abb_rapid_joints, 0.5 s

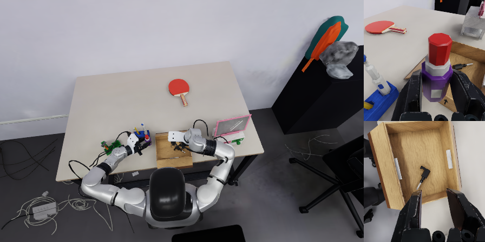R joints -88 -52 58 -18 36 78 54, 302 -50 172, 29 34 -90, 96 -11 27, 30. L joints -69 83 -95 -3 -86 -14 -25, 330 123 148, 59 -75 -30, -79 -61 0, 30. Camera -134 -40 1051, 54 -2 -84, -5 -100 -1
T_ROB_R: MoveAbsJ [-87.7,-51.8,58.0,-17.7,36.3,77.7,54.1], vmax, fine, tool0;
T_ROB_R: g_MoveTo 30.3;
T_ROB_L: MoveAbsJ [-68.7,83.4,-95.0,-3.3,-86.2,-13.6,-25.2], vmax, fine, tool0;
T_ROB_L: g_MoveTo 29.8;

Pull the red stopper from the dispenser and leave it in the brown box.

T_ROB_R: MoveAbsJ [-87.1,-38.3,46.6,-2.2,41.3,78.9,48.5], vmax, fine, tool0;
T_ROB_R: g_MoveTo 31.0;
T_ROB_L: g_MoveTo 0.0;
